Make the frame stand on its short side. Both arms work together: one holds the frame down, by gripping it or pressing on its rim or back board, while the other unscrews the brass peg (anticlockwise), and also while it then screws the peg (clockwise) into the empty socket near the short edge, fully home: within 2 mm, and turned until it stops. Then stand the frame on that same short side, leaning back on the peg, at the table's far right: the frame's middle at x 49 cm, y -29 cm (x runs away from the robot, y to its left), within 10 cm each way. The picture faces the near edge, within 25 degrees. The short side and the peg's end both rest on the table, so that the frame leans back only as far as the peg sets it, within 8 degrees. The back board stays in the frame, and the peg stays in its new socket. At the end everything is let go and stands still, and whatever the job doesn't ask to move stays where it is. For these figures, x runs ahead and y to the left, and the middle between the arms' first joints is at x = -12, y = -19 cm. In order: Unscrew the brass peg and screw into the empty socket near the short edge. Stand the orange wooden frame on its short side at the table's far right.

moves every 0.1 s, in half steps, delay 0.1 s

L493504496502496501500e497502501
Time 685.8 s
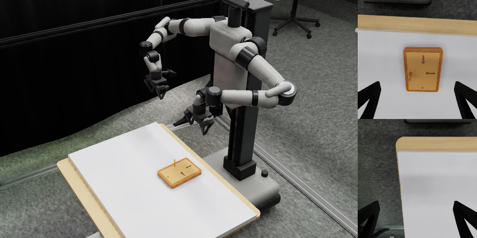C535 R473776700501600496555496417089e489720784 L521776626498600503559503419089e606719610

L478514483503488502500e488510499
L458530469508478503500e474518499
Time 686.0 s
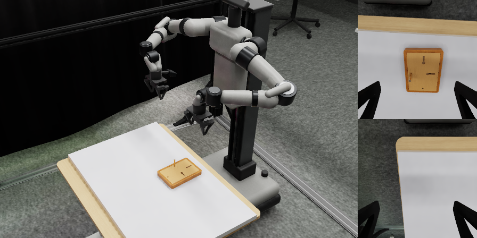C535 R473776700501600496555496417089e489720784 L521776626499600504559504419089e606718610

L437546460509470504500e460524499
L426558463507470504500e445524499
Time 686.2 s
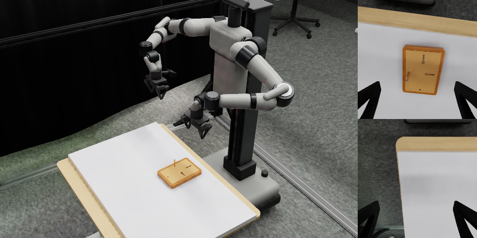C535 R473776700501600496555496417089e489720784 L517781623498600507566507425089e602721610

L421568471503472502500e434522501
L422574479500478500500e424518502
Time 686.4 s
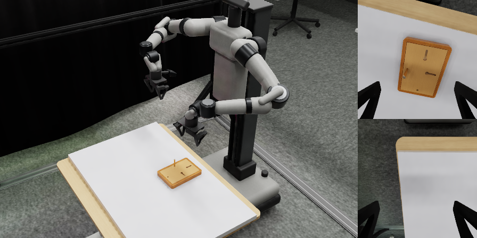C535 R473776700501600496555496417089e489720784 L512787620498600509572508431089e599722610

L430576486496484499500e420510504
L438570488489490498500e425502505
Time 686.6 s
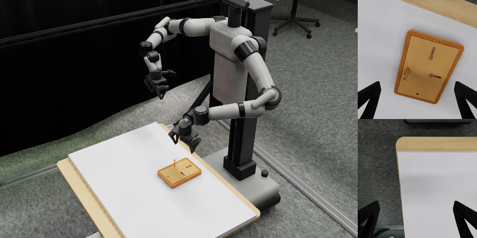C535 R473776700501600496555496417089e489720784 L505798618499600509579507439089e590725610

L450556488485496497500e431498506
L460538488486500500500e445494506
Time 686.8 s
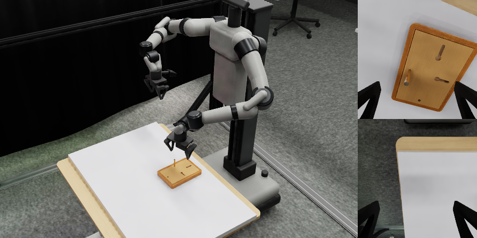C535 R473776700501600496555496417089e489720784 L500806617501600505581503441089e583725611

L471518490490500501500e463494504
L482504490e482496502
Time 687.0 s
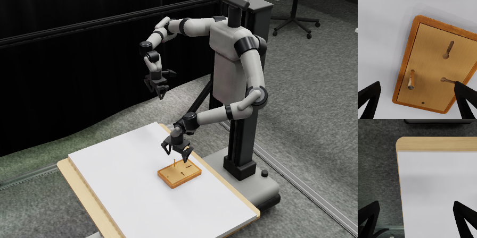C535 R473776700501600496555496417089e489720784 L498810616501600501580500440089e578724611

L490498493
L495500497
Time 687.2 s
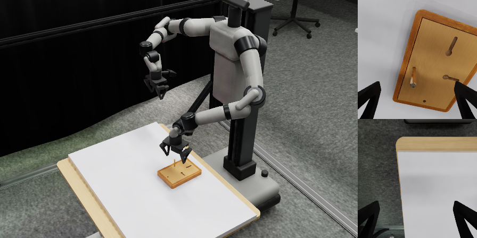C535 R473776700501600496555496417089e489720784 L496810616501600500580499440089e577724612

L498502496
L498502496
L498502496
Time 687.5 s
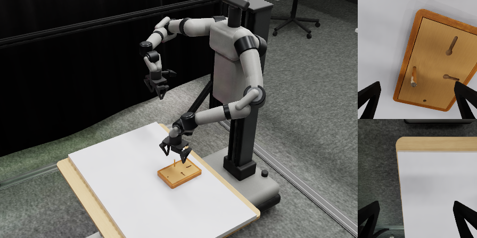C535 R473776700501600496555496417089e489720784 L496810616501600500580499440089e577724612

hold
hold
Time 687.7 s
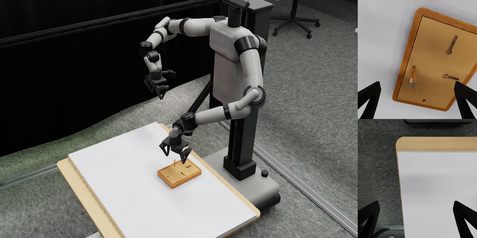C535 R473776700501600496555496417089e489720784 L496810616501600500581499441089e576724612

hold
L497514501e495508504
L493542503e485526512
L494550508e483532515
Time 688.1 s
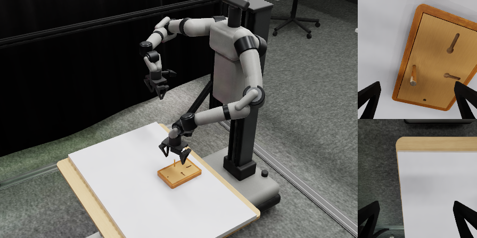C535 R473776700501600496555496417089e489720784 L495812615501600499581499441089e576725612

L498530513e492522509
L497504508
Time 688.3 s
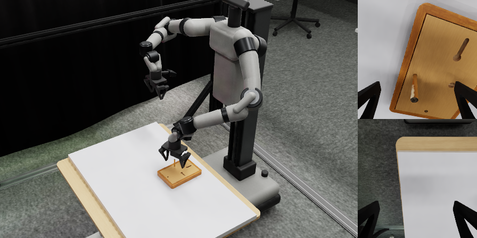C535 R473776700501600496555496417089e489720784 L495817616501600499581498441089e574728613

L497496498
L497496498
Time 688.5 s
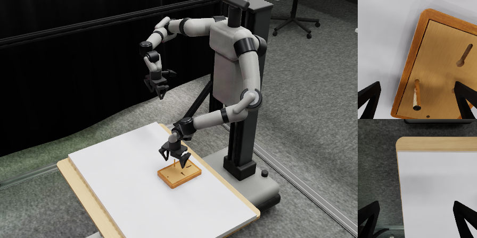C535 R473776700501600496555496417089e489720784 L495818617501600500581499441089e574729614

L497496498
L498496499
hold
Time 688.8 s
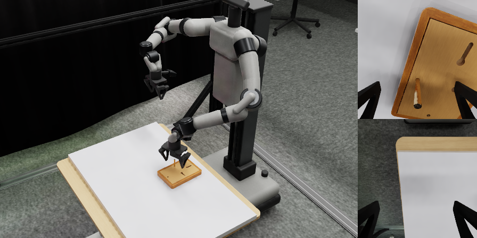C535 R473776700501600496555496417089e489720784 L495818616501600500581499441089e574729614

hold
hold
L501500498500500500460
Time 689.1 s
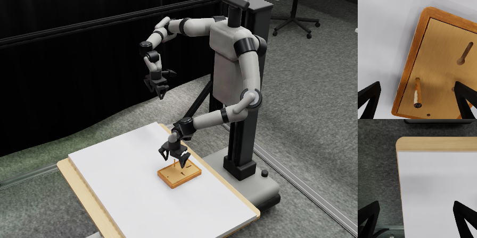C535 R473776700501600496555496417089e489720784 L495818616501600500581499441089e574729614

L501500498500502500460
L501500498500500500460
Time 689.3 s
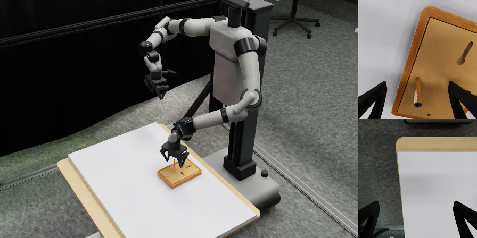C535 R473776700501600496555496417089e489720784 L495817616501600500581499441064e574729614

L500500500500500500460
L500500500500500500463
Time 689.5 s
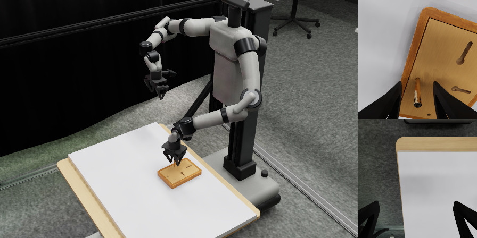C535 R473776700501600496555496417089e489720784 L495817616501600500580499440038e574729614

L500500500500500500480
L500500500500500500495
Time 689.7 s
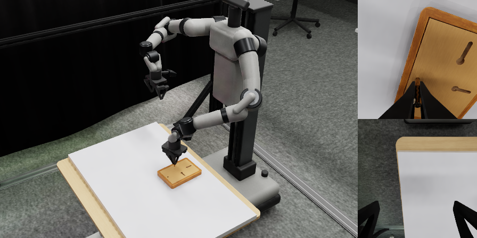C535 R473776700501600496555496417089e489720784 L495817616501600500580499440006e574729614

L500500500500500500495
L500500500500500500495
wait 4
R500508476491508499460 L500492500
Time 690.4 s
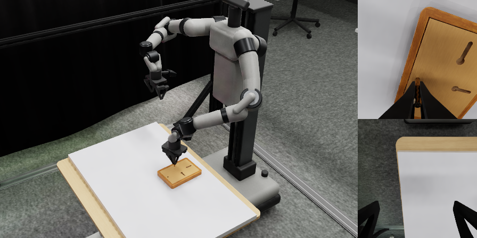C535 R473776700501600496555496417089e489720784 L495817616501600500580499440006e574729614

R499516451485514497460 L500482500
R505526436479520495460e504538483 L491474503500498500495
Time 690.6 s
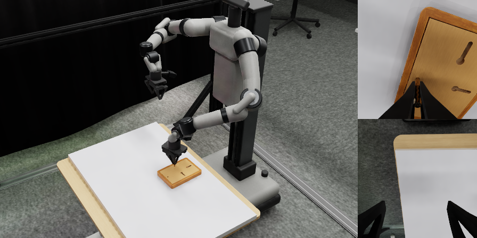C535 R472777697500600493553494415064e489722784 L495817617501600500580499440006e574728614

R506528430477522494460e506536484 L484474502
R502516453484514499463 L488484499498496499495
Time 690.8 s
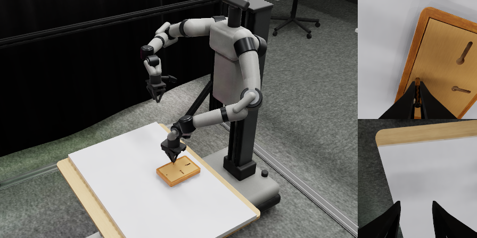C535 R473779692502599487547488413038e490726782 L494815617500600501580500441006e574728613

R507514450481516497479 L476492508500492500495
R519528443477520494500 L460496516500490500495
